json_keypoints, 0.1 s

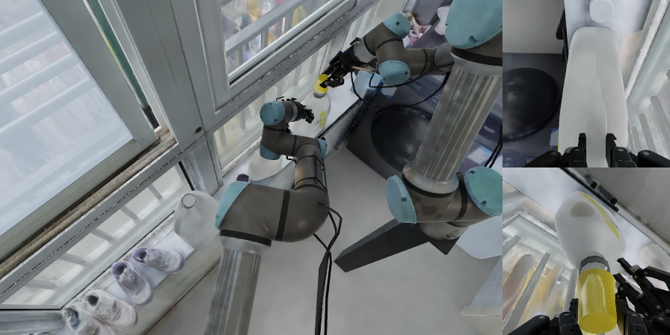R 568 -509 360, 43 28 -86, -58 81 -3, 44. L 571 -446 231, 2 -75 -66, 100 3 0, 23. Camera 206 220 1220, 31 -30 -90, -70 -72 0
{"right": {"points": [516.9, -541.9, 463.1, 586.5, -534.7, 360.6, 549.5, -483.0, 358.9]}, "left": {"points": [568.5, -355.9, 311.0, 592.5, -445.0, 231.4, 549.3, -446.2, 231.4]}}

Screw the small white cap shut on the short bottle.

{"right": {"points": [508.2, -542.3, 464.7, 570.9, -518.7, 364.5, 557.6, -499.7, 363.3]}, "left": {"points": [567.1, -355.4, 307.9, 579.3, -444.2, 227.5, 559.3, -444.7, 227.5]}}
